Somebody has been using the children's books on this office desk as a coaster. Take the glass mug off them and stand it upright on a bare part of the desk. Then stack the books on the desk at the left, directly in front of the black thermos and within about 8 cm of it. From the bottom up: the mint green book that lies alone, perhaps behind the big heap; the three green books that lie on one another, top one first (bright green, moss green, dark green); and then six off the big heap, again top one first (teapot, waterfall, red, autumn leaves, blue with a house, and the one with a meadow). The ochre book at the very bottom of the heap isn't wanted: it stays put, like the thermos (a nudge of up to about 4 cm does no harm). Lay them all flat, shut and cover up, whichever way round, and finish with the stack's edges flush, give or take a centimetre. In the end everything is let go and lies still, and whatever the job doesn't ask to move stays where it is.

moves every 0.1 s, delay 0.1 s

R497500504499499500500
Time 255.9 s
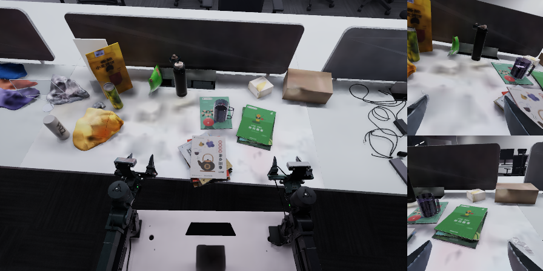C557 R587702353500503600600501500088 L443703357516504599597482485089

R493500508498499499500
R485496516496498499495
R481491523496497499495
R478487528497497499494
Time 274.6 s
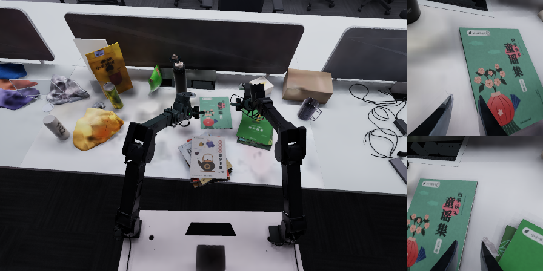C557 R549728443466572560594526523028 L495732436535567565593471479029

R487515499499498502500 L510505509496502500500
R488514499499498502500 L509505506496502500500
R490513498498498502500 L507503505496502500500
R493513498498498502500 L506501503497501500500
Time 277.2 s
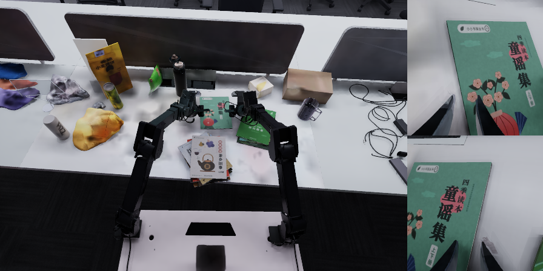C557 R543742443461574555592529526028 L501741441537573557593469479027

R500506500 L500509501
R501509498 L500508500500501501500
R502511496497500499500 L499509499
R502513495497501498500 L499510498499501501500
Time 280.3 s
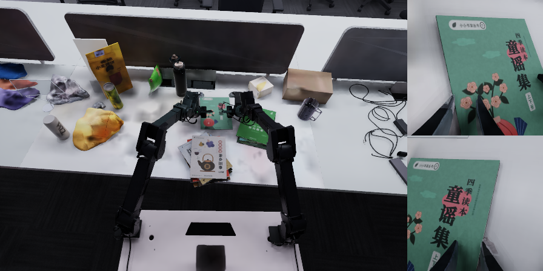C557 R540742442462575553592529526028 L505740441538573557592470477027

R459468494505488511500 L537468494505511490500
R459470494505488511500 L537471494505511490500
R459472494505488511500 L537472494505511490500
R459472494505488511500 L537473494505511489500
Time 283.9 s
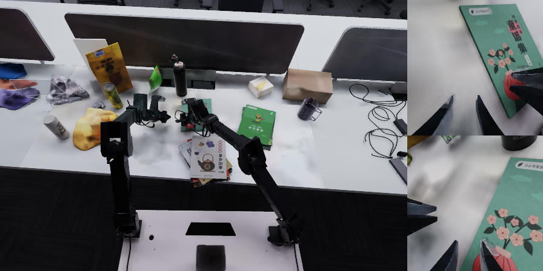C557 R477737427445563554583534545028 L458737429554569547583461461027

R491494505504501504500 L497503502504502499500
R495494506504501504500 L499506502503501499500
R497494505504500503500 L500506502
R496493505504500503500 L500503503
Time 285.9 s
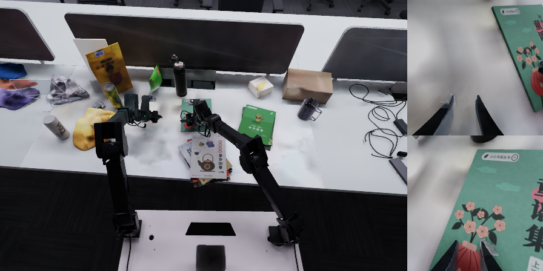C557 R488741431456569557590528535027 L446737430545573551589468467026

R497478506504500503500 L499493503
R497479506505500503500 L499492503
R497479506505500503500 L499492503
R497483505504500503500 L499493503
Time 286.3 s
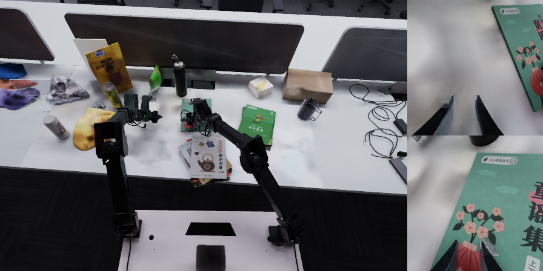C557 R488738431455568559589529535027 L446737430545573552589468467026

R499490503 L499495502
R499495502 L499497501
R500497501
hold
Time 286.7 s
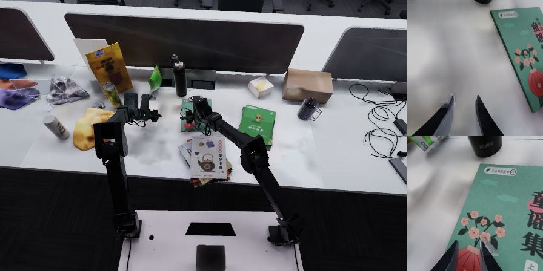C557 R487736432455566560589529536027 L446736431545572552589469466026

hold
hold
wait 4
R504497501 L504500501
R508495502499501500500 L508501502500499499500
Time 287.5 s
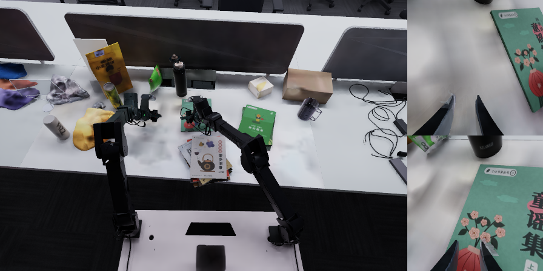C557 R488736432455566560589529535027 L446736431545572553589469466026

R520492506 L520501505500498498500
R530493507498502500500 L529501507499497498500
R536496509498503500500 L535503508499497498500
R537498509499503500500 L535504509498496497500
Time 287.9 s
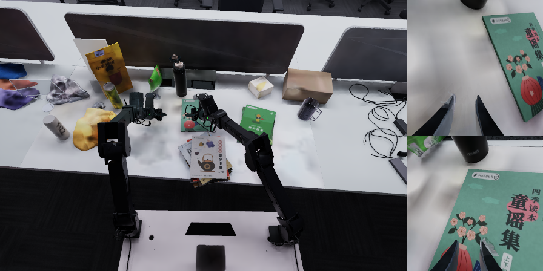C557 R498733435457567561590530531027 L456734433545571554589468467026

R533502507499502500500 L531507509498495497500
R528503506 L527506507498496498500
R521503505499500500500 L521506506498496498500
R516504504 L517505505499497498500
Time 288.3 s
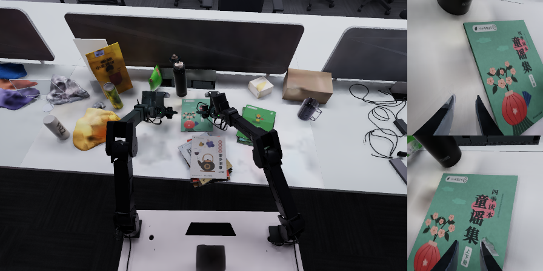C557 R510733438459567561591530528027 L466735436545570555589466470026

R512505502499500500500 L514506504499497499500
R510506501 L513506504
R509505501 L511505504
R507503501500500501500 L509505503499498499500
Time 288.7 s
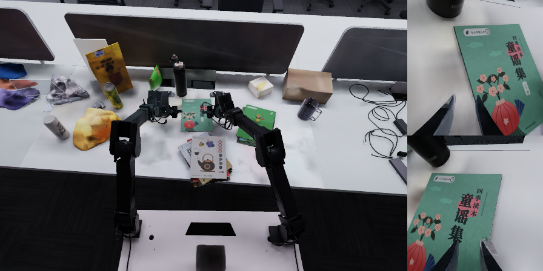C557 R515735438460568561591530527027 L471735437544570556590466472026

R506502502 L507506502
R502501501 L505506501
R502503500 L505506501
R503505500 L506505502
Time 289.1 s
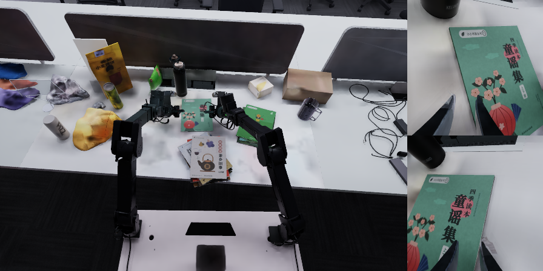C557 R517736439460567562591531526027 L473735437544570556590465473026

R504506500 L508505502499499499500
R503503501 L506505501
R501503500 L503505500
R499502499 L501505501
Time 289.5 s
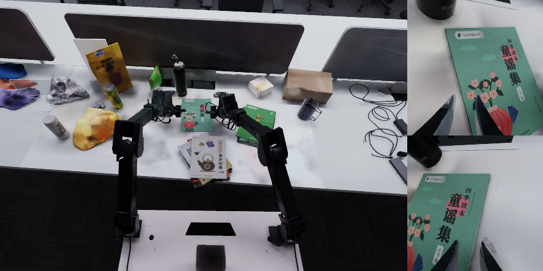C557 R519737439460568562592531526027 L474735438544570556590464473026

R498502499 L501506501
R498502499 L501506500
R498502499 L501506500
R498501499 L501504500
R499501499 L501503500
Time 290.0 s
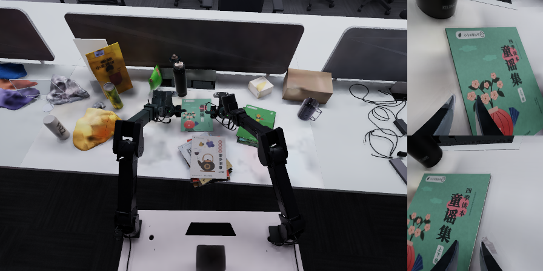C557 R518737439459567562591531526027 L475736438544570556590464474026

R499502499
hold
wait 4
R499508500 L500507500
R499514500 L501515500
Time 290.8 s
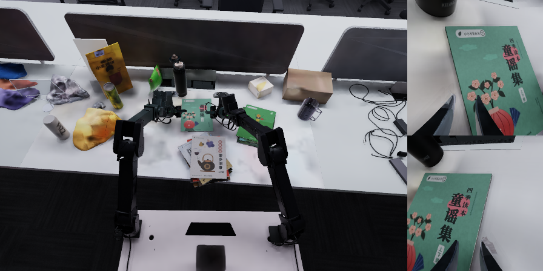C557 R518737439459567562591531527027 L475737438544570556590464474026

R499521499 L501521499499499500500
R500523498498501499500 L501522498
R501519498 L500517497498499501500
R502516497497501499500 L499514496497500501500
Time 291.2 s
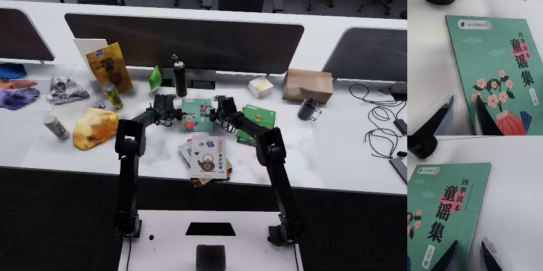C557 R517742439459567561591531527027 L475742439544570557590464475026

R500515495497501498500 L501513494496500501500
R499514494496500498500 L503513493496500501500
R493514493496500499500 L508512492496500501500
R488514492496499500500 L513511491496501500500
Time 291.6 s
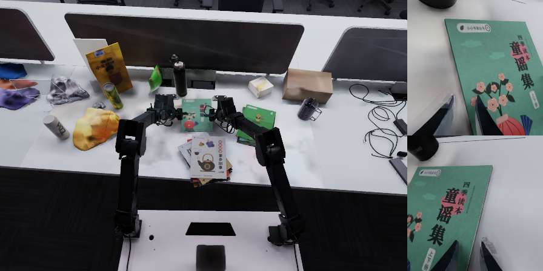C557 R516742440459567562591531527027 L476742439543569558590465475026

R477511487496495502500 L523508488496506497500
R468508482496491505500 L531505485496509494500
R472509483496491505500 L527505485496509494500
R469507482497490506500 L530503484496510493500
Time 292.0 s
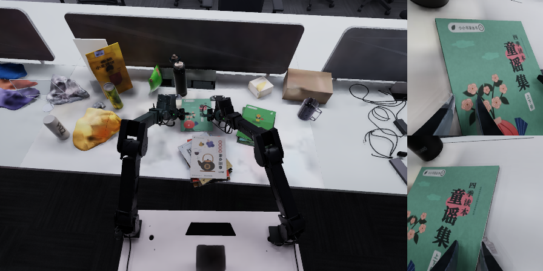C557 R514742440458566562591531528028 L478742439544569558590465474026

R465505480497488507500 L533501484497511492500
R465500481497488507500 L533497485497511492495
R464495481497488507500 L533493485498511492495
R464484482498488508500 L534485486499512492500
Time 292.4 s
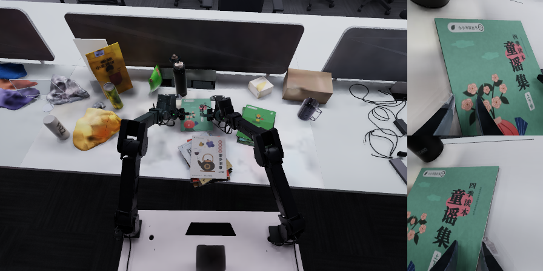C557 R514742440458566563591531528028 L478742439543569558590465475024

R463473483500488508500 L535475488500512491500
R463467484501488509500 L535471489501512491500
R462462487502488510500 L535468491502512490500
R462467488502488510500 L535472492503512490500
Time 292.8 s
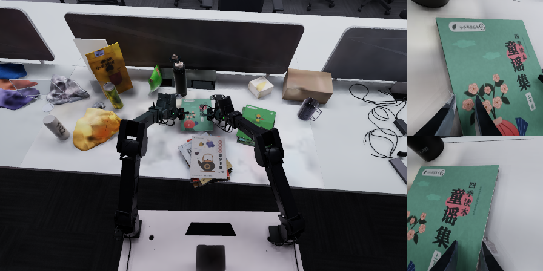C557 R514739439459567562591530528028 L478739439543570557590465475024

R462474487502488510500 L535479490502512490500
R462479485502488509500 L535483489501512491500
R462480485502488509500 L535484489501512491500
R462480486502488509500 L535484489501512491500
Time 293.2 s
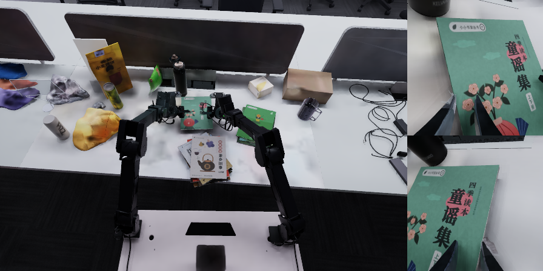C557 R514738440459567562591531528028 L478738439543570557590465475024

R462480486502488509500 L536484489501512491500
R462480486502488509500 L535484489501512491500
R462480485502488509500 L535484489501512491500
R458480484502488510500 L531484488502512491500
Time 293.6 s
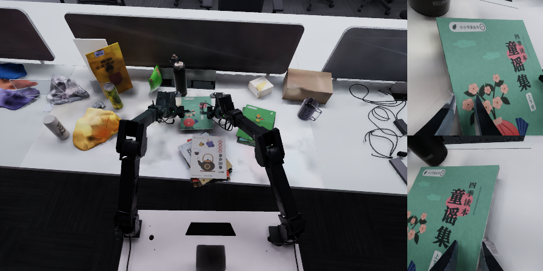C557 R514738440459567562591531528028 L478738439543570557590465475024

R454480483502488510500 L527485487501512490500
R444479481502489510500 L516485486501512490500
R435478479503489510500 L508485485502513490500
R430480477503490510500 L502484483502513490500
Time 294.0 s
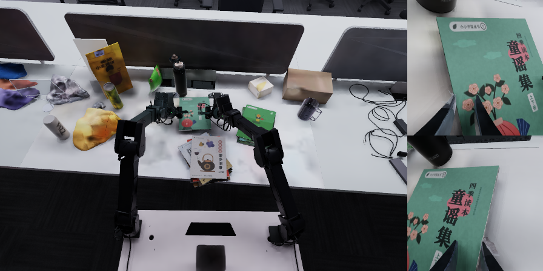C557 R508735439457565563590531529028 L472739438542571557591465477024

R431486476502490509500 L502484483502514490500
R433488476502491509500 L504483483502514490500
R433488476501491509500 L504483482502514489500
R433490475501491508500 L504486481502514489500
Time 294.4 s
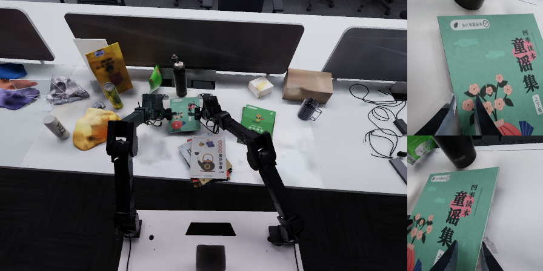C557 R495734436457563564590532529028 L459739435541571557591466478024

R434491474501491508500 L504488481502515488500
R441494475501491508500 L511490484502515488500
R447494476500491508500 L517491486502515488500
R457495480500491508500 L527491488502514488500
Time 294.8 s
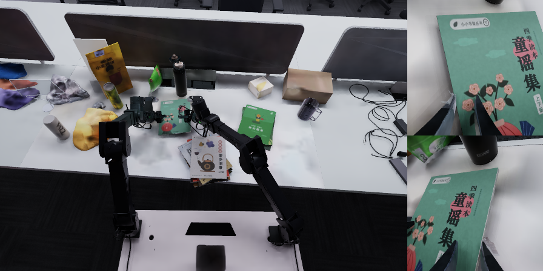C557 R484735433457562566590532529028 L448741432541572556591466477024

R463496481500491508500 L533492489502514488500
R467497482500490508500 L537493490502514488500
R467497483500490508500 L538493492502514488500
R468502482500490507500 L537495491501514488500
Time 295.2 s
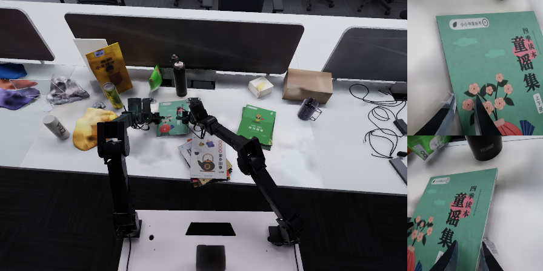C557 R483738433457562566590532528028 L447742432541572556591466477024

R468506482499490507500 L537496490501514488500
R473506484499492506500 L532497491500512489500
R478504487499493504500 L527498491500509491500
R488499492499497502500 L516500493499506494500
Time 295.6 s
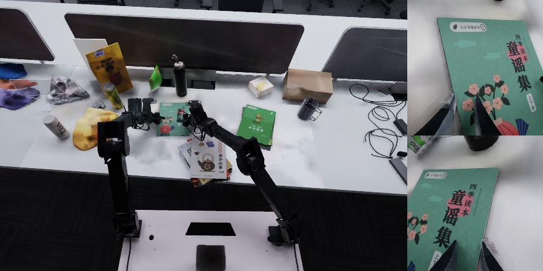C557 R484742433459563565591531527028 L448742432542570557591466475024

R498502496498499500500 L508501495499503496500
R499502496498500500500 L508501494498503497500
R503502497498500499500 L503501495498502497500
R509502498498501499500 L497501496498501498500
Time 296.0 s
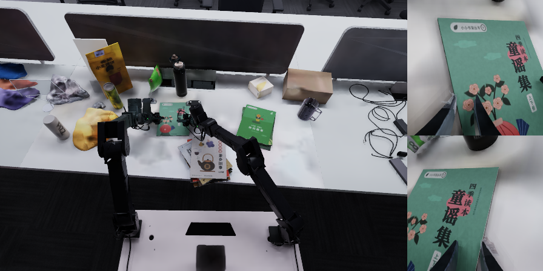C557 R484742433459564565591531527028 L448742432543570557590466475023

R511499498 L496498495498501498500
R511495500 L495495496
R509486501 L496485497
R507476501 L497476497
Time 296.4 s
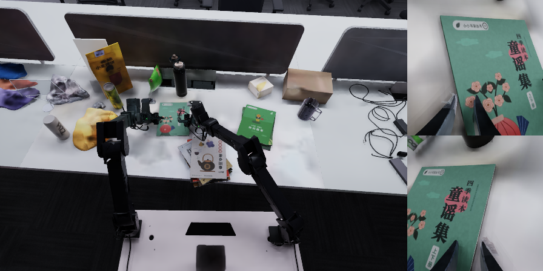C557 R486742431459566563591531526027 L446742432543571555590464476022

R504477502 L499477498
R502483503 L500486498
R503493502 L501496496
R504496501 L501497496
